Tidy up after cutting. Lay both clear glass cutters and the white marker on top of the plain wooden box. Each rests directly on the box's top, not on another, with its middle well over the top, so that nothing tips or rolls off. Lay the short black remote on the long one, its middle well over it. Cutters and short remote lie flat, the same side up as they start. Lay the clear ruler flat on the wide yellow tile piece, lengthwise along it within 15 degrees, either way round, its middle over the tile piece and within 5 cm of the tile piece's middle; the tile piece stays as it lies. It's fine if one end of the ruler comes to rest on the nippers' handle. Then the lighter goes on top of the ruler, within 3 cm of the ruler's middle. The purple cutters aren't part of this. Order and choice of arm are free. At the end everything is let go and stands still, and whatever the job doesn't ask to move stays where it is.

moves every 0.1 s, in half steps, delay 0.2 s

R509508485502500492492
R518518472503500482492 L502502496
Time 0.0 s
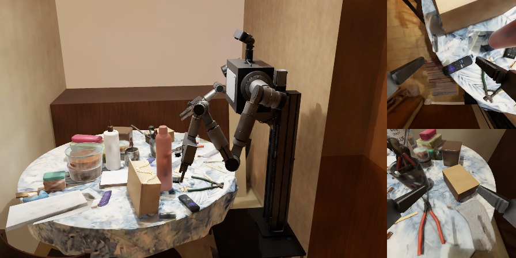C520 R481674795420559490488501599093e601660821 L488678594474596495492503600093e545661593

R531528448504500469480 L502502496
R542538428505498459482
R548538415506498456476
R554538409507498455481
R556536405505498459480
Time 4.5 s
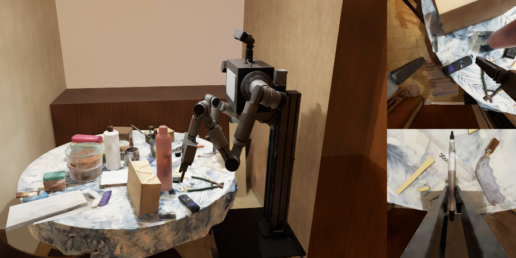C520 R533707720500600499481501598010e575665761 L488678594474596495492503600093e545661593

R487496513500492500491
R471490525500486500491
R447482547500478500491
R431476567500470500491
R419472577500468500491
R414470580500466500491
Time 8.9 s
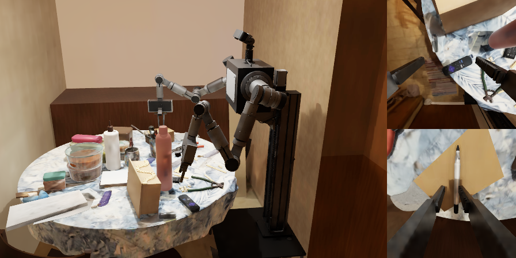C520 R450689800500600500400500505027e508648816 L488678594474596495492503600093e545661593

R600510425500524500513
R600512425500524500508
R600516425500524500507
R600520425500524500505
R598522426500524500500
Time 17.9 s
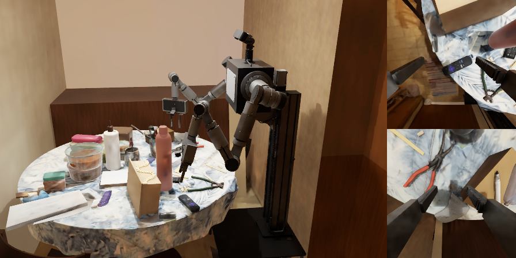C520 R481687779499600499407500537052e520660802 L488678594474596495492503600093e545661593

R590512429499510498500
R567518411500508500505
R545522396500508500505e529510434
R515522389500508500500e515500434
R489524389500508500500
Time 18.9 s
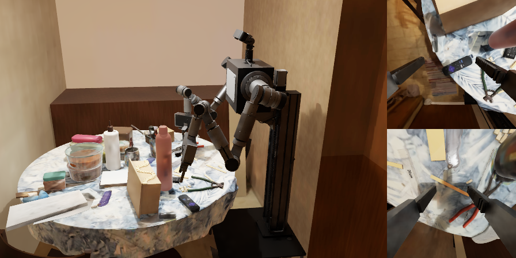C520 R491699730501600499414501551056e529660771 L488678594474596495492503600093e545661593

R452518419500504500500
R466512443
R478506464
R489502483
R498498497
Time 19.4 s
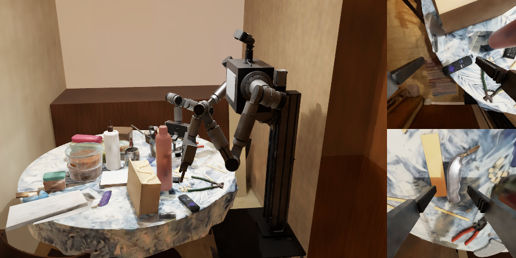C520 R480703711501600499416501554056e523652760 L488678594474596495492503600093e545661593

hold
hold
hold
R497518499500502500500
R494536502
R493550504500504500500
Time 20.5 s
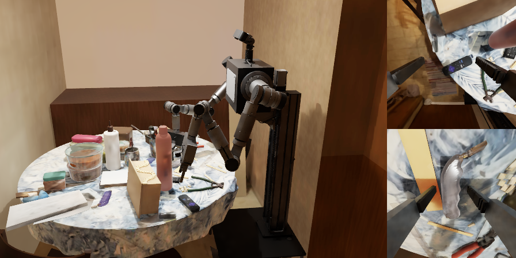C520 R478716711500600498417501556056e524653760 L488678594474596495492503600093e545661593

R500500500500500500460
R500500500500500500463
R500500500500500500464
R500500500500500500464
R500486500
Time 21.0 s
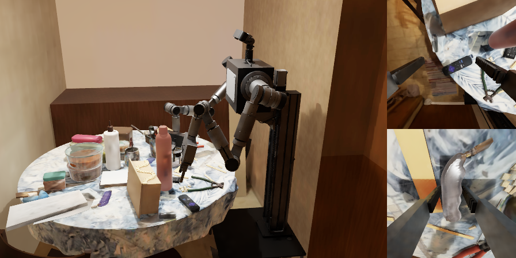C520 R478717711500600499417501556037e525653761 L488678594474596495492503600093e545661593

R500472500
R505456504
R510444508
R510456508
R510472508
R506488506
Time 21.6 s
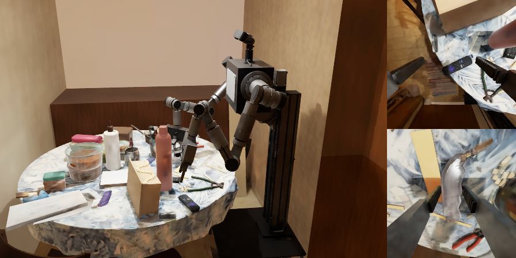C520 R480707713501600499417501555037e524653760 L488678594474596495492503600093e545661593

hold
hold
hold
R510492515
R521486529500496500490
R537476555500488500490
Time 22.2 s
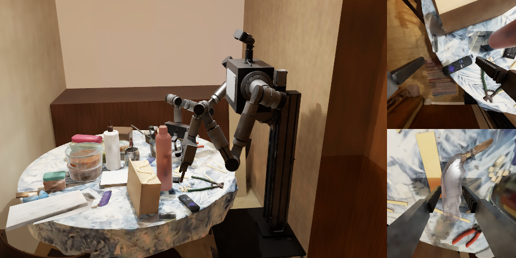C520 R481704714500600499417501556037e525654763 L488678594474596495492503600093e545661593

R550466575500484500490
R550464591500484500490
R547462601500482500490
R533462609502478499490
R520464615502476499490
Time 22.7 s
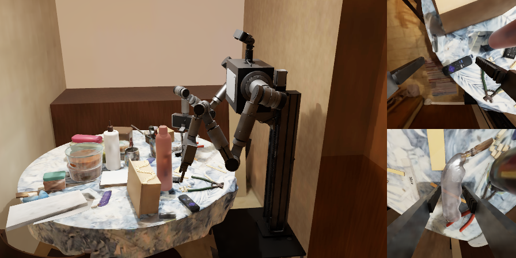C520 R492694735500600498410500543037e527661775 L488678594474596495492503600093e545661593

R497470615500476500490
R479476617500474500490
R457482612501476502490
R440488607501476502490
R426494596500476500490
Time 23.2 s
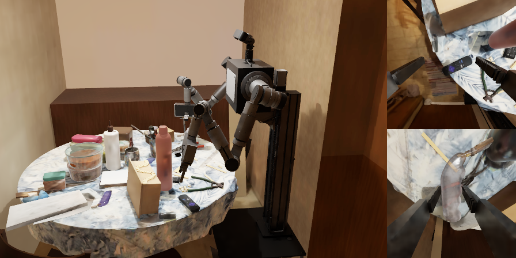C520 R491687766500600499402500518038e521661798 L488678594474596495492503600093e545661593

R418498592500478500490e465460595
R416498591500478500490e468454591
R414498589502478499490
R421508581500480500490
R428516576501482502490
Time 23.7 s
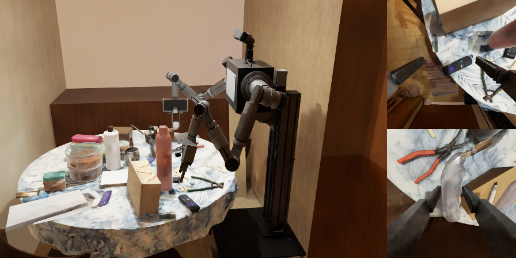C520 R469687791501600499400501494038e514653819 L488678594474596495492503600093e545661593

R459536544501490502490
R489552512
R499544503
R501528502
R500512500
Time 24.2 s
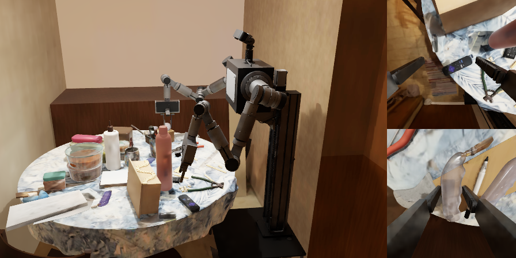C520 R459696801500600499401500486038e513650827 L488678594474596495492503600093e545661593

hold
hold
hold
R502502499500500500514
R500500500500500500512
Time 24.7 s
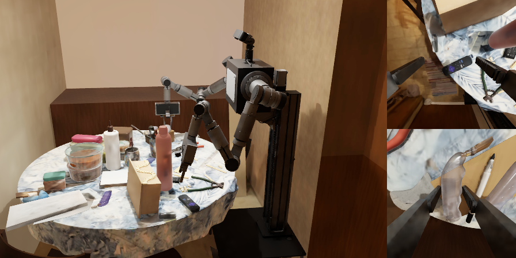C520 R459697801500600499401499486038e515651827 L488678594474596495492503600093e545661593

R500500500500500500509
hold
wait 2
R500484500
R500468500
R498448501
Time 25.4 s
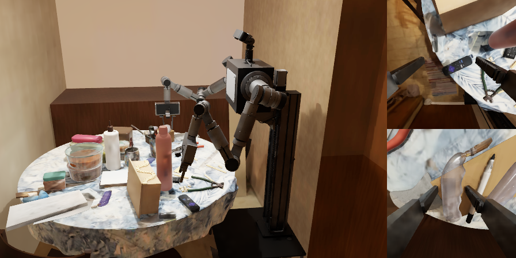C520 R460697801501600500401500486049e514650827 L488678594474596495492503600093e545661593

R500434500
R500448500
R497464499
R500482500
R500496500
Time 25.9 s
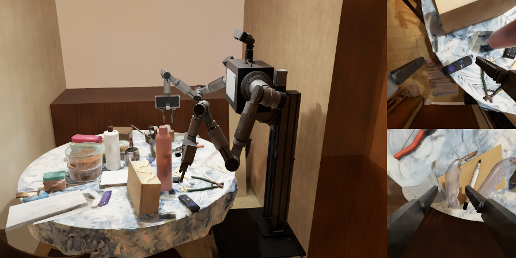C520 R459683801500600500401500485049e509646826 L488678594474596495492503600093e545661593

hold
hold
R513502487500502500500
R528506473500506500500
R552514451499512498500
R571518432499516498500
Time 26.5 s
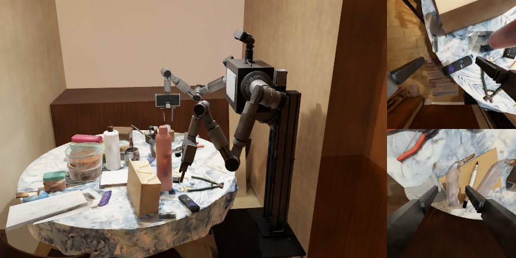C520 R462683798499600500401499488049e510648824 L488678594474596495492503600093e545661593

R581522423500516500500
R586524420500518500500
R589526416500518500500
R589528416500518500500
R589528416499518498500e543534449
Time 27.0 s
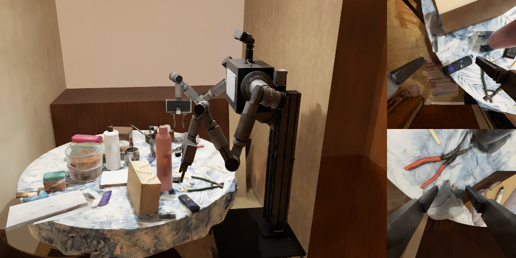C520 R486689775499600499400499508049e520659810 L488678594474596495492503600093e545661593

R587528417499518498500e545530451
R586530420500518500500
R588532418500518500500
R589532416500518500500
R587530417500518500500
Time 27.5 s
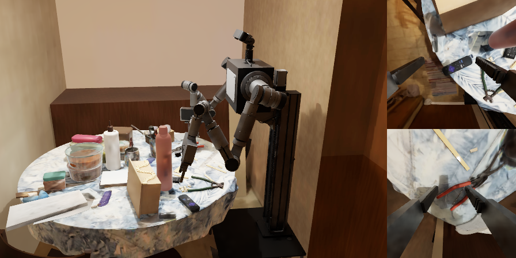C520 R509697753500600500404500527049e535668795 L488678594474596495492503600093e545661593

R581528425499516498500
R574526430499514498500
R553520450500510500500
R535512469500506500500
R516506485
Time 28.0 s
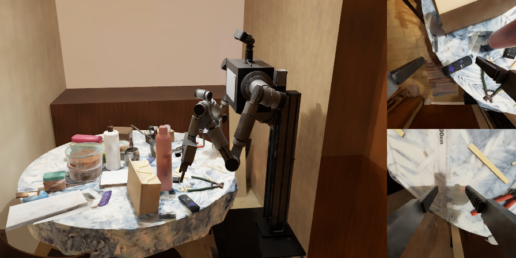C520 R527704737500600499408500539049e548671784 L488678594474596495492503600093e545661593

R505500497
R500500500
hold
R500518500
R500538500
R500554500500502500500
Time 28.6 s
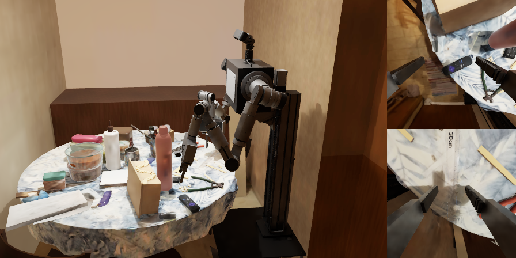C520 R529706735500600499409501541049e553672783 L488678594474596495492503600093e545661593

R500566500
R501552502
R501534502
R501516502
hold
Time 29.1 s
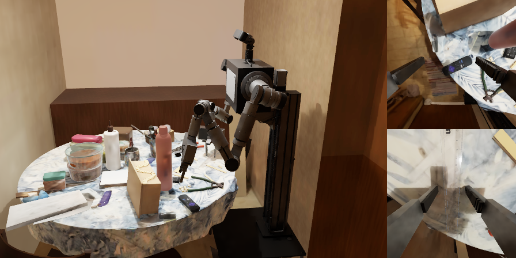C520 R529719734500600499409501541049e557673788 L488678594474596495492503600093e545661593

hold
hold
R500502500
R500504500
R500500500
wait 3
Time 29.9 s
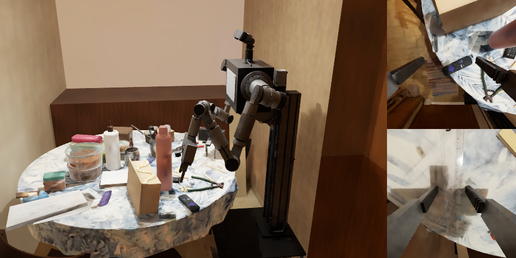C520 R529720734500600499409501542049e558674789 L488678594474596495492503600093e545661593

R500500500500500500460
R500500500500500500460
R500500500500500500462
R500500500500500500472
R500500500500500500472
R500500500500500500472
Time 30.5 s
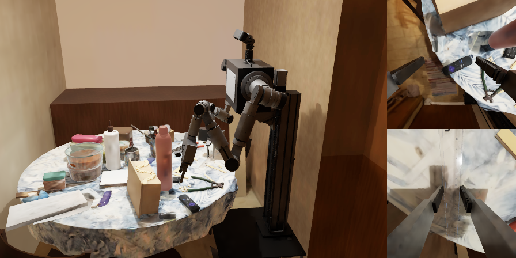C520 R528720735500600499409500542029e557673788 L488678594474596495492503600093e545661593

R500476500
R499452498
R487452491
R480460487
R487478491
R496494498
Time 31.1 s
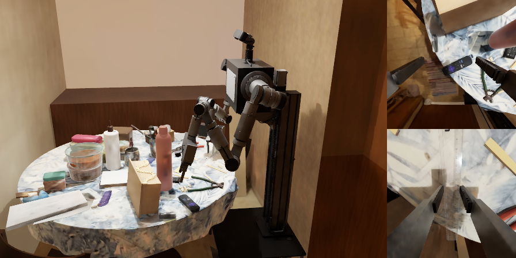C520 R527710733500600499409501542029e554672784 L488678594474596495492503600093e545661593

hold
hold
R483500487
R465498475500504500490
R437496457500508500490
R414496443500510500490
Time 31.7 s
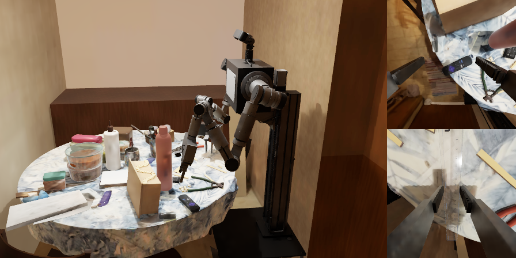C520 R523710731501600499410501543029e549670779 L488678594474596495492503600093e545661593

R402496434500510500490
R396496429498512501490
R396500429498512501490
R397504430500510500490
R432524453501506502490
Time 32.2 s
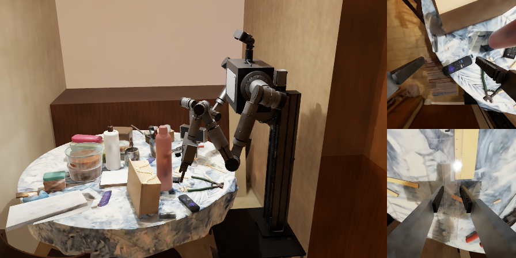C520 R497710713501600499415502552029e535662767 L488678594474596495492503600093e545661593

R469544477
R489540493
R497528499
R500514500
hold
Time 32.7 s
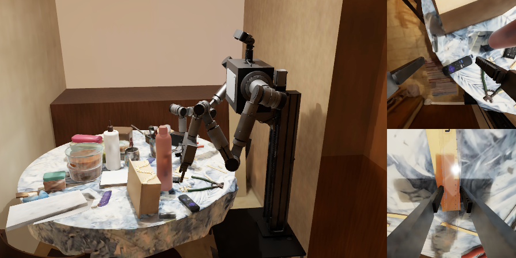C520 R487718706500600499416500555029e528655760 L488678594474596495492503600093e545661593

hold
hold
R500500500500502500520
R500500500500502500520
R500500500500500500515
hold
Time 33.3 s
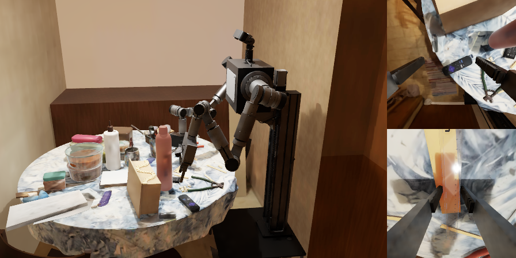C520 R487718706500600499416500555047e528655761 L488678594474596495492503600093e545661593

hold
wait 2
R500482500
R500466500
R503444508495500503500
R506426517490500506500
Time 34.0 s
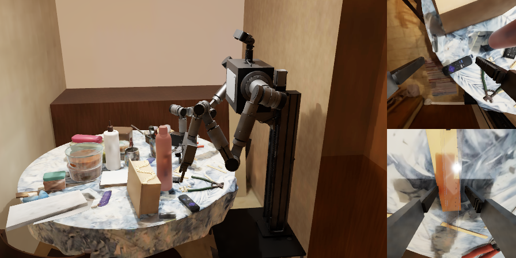C520 R488713707500600499416501555048e530658765 L488678594474596495492503600093e545661593

R516442551473502517500
R526462578460504527500
R533474593459504528500
R533472593459502528500
R533472593459504528500
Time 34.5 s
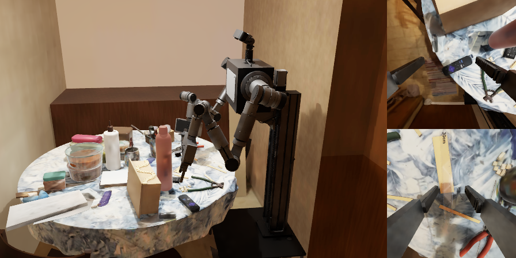C520 R491700721481594472417500556048e544667783 L488678594474596495492503600093e545661593

R534472592459504528500
R532476584464502525500
R529480576467502523500
R522486554477502517500
R516494537488502507500
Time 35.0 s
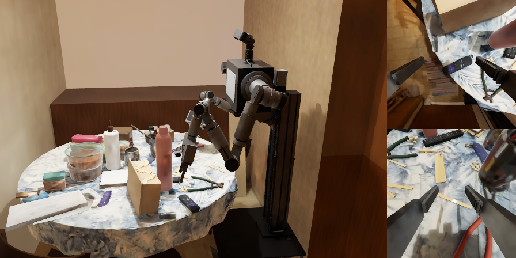C520 R499691744457567440419500558048e582668821 L488678594474596495492503600093e545661593

R507496515493500504500
R502502503
hold
hold
hold
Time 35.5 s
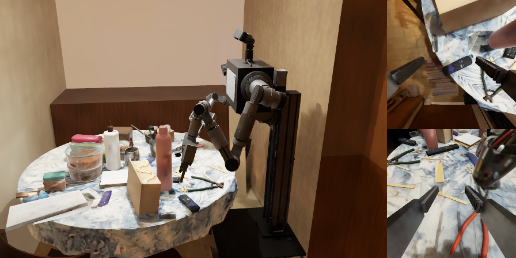C520 R500690748454563437419499559048e594660832 L488678594474596495492503600093e546661593

L503506501499508503500
L506512501500518504500
L511524503503532508494
L514534503503542512494
L519540504503546512492
L522542505506550513493
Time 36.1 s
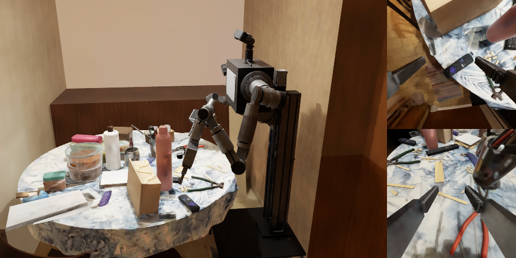C520 R500690748454563437419499559048e594660832 L489683595467594503515502599088e556664588

L522542505507552512491
L522542505507552512493
L520544506511552510492
L520542506513552509493
L519536504513546509492
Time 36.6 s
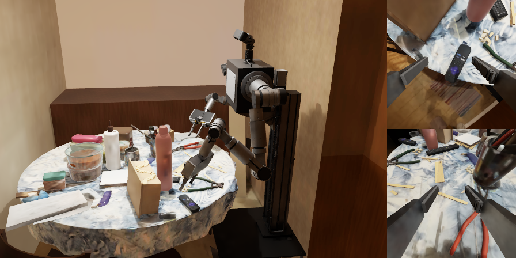C520 R500690748454563437419499559048e594660832 L494694597463589528562501578076e578665579

L519534504511542507494
L513524501508530505500
L507514503504518502500
L503506501503508501500
hold
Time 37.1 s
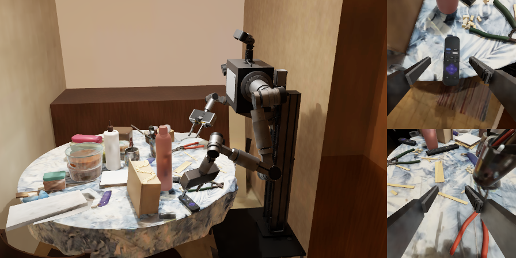C520 R500690748454563437419499559048e594660832 L499702598471584546585500552069e585663574

hold
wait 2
L500518500500502500500
L500538500
L500554500500502500500
L501564502
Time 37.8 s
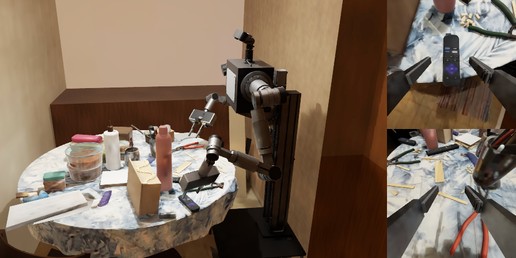C520 R500690748454563437419499559048e594660832 L498707598472583547586500551069e585663574

L501550502
L502532499
L500514500500500500460
L500504500500500500460
L500500500500500500460
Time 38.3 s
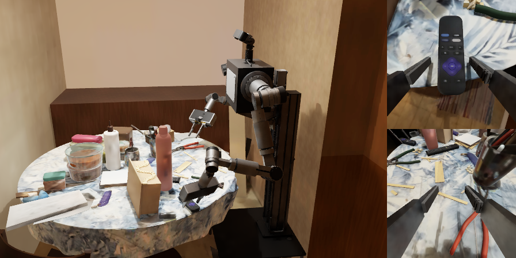C520 R500690748454563437419499559048e594660832 L498717598472584547586500551058e587664577

L500500500500500500460
L500500500500500500461
L500500500500500500461
L500500500500500500461
L500486500
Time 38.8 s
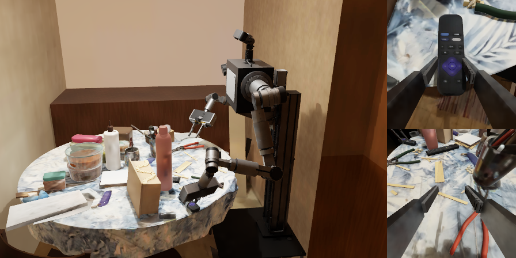C520 R500690748454563437419499559048e594660832 L498717598472583547586500551040e587664577

L500472500
L500456504
L500444512
L501458513
L501474513
L503488508
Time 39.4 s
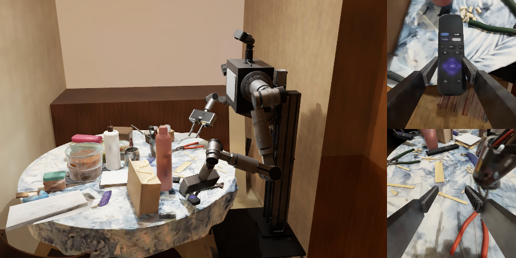C520 R500690748454563437419499559048e594660832 L499706600472584547586500551040e586664575

hold
hold
hold
L499500517
L501500535
L501500566
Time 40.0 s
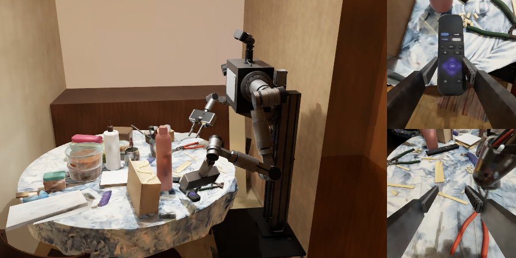C520 R500690748454563437419499559048e594660832 L499705602472584547586500551040e585664577

L502500589
L502498605500498500490
L502498612500496500490
L494498615500488500490
L486500613500480500490
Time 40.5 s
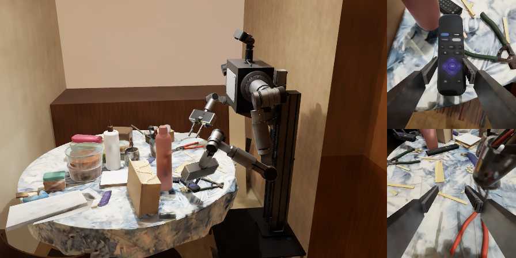C520 R500690748454563437419499559048e594660832 L499704627471584547585500553040e584670591

L474500609501468502490
L463500606501458502490
L457500589498452501490
L453500572500446500490
L454500558501446502490
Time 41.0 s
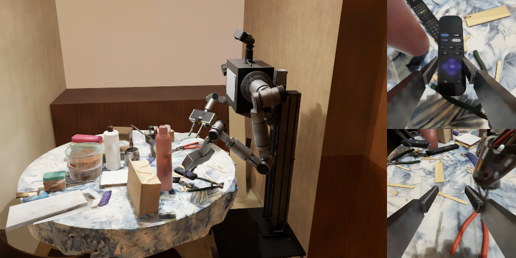C520 R500690748454563437419499559048e594660832 L491704654457584534562500578040e584673620

L454500548498448501490
L457502537500452500490
L459500528501456502490
L472500520498470501490
L484498512498482501490
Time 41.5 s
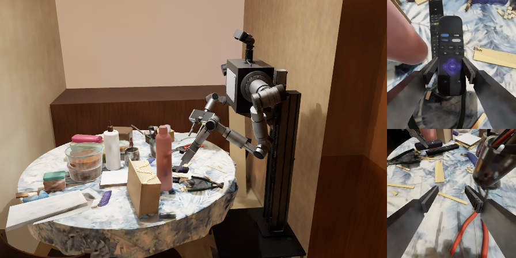C520 R500690748454563437419499559048e594660832 L479705666446584510517499598040e585668645

L492498505500492500490e486504492
Le489508483
hold
hold
hold
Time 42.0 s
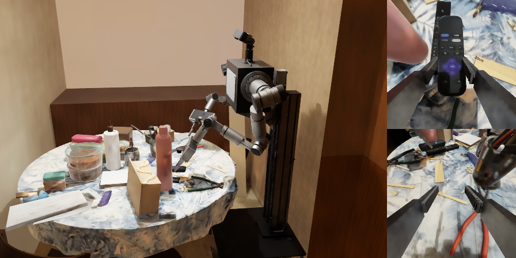C520 R500690748454563437419499559048e594660832 L477705667446584505510500600040e582667649

L485504491500492500490
L467508481500484500490
L463516479501482502490
L467524481501484502490e469508477
L482524490500492500490e476514466
L494522494
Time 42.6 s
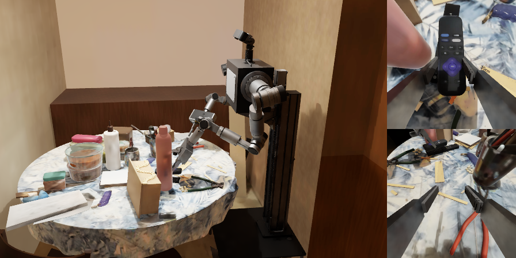C520 R500690748454563437419499559048e594660832 L470709663445583499497499600040e579666649

L500514500
hold
hold
hold
L500502500
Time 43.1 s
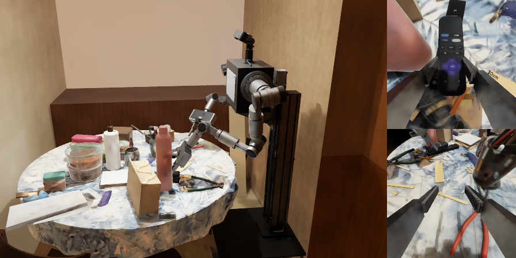C520 R500690748454563437419499559048e594660832 L469711663445583499497499600040e576668645

L500504500
L500502500500500500514
L499500498500500500513
L500500500500500500510
hold
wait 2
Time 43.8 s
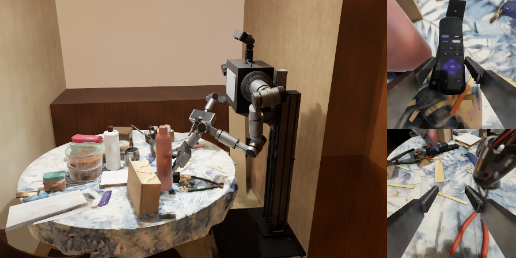C520 R500690748454563437419499559048e594660832 L469712663445583499497499600052e577668645

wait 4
L509484499
L519470500
L538456497
L552446493501502497500e516504492
L575468469501510490500e526514470
L593490446499514487500
L591500431499512484500
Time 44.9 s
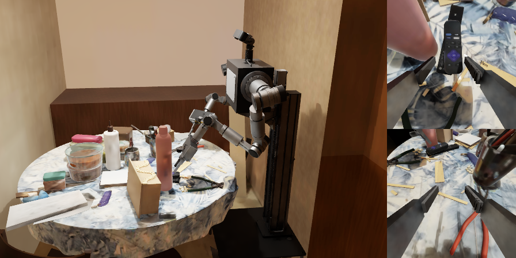C520 R500690748454563437419499559048e594660832 L481701660447585501501499600052e581669644

L580500421500512486500
L545500403500506488495
L517502388500500488495
L489498389499496491500
L473498389498492494500
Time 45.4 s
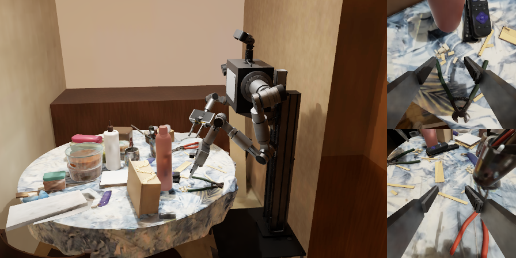C520 R500690748454563437419499559048e594660832 L498701636459591504508499600049e584672632

L460498391500492496500
L454500394500492496500e434498433
L450498394500490496494
L447498394500490496494
L446498395501488497500
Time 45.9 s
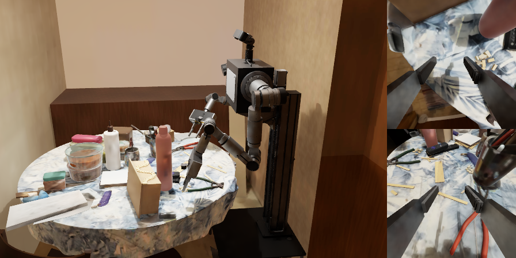C520 R500690748454563437419499559048e594660832 L486702603465594500499500600046e568672615

L447500397501488497500
L452498405501492497500
L458498415501492497500
L469498439499494498500
L478496462499496498500
